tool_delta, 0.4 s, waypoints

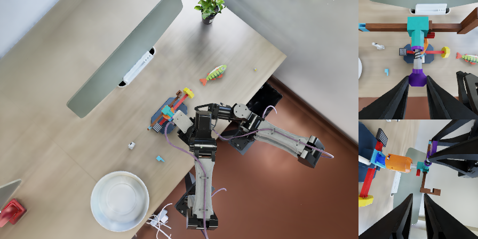R 79 942 142, -98 8 17, -11 -98 -16, 20. L 16 925 66, -38 86 35, 66 -1 75, 31. Camera 1176, 0 100 10, 100 0 0

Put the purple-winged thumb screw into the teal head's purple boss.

R500500500500500500499 L505500500499500500469
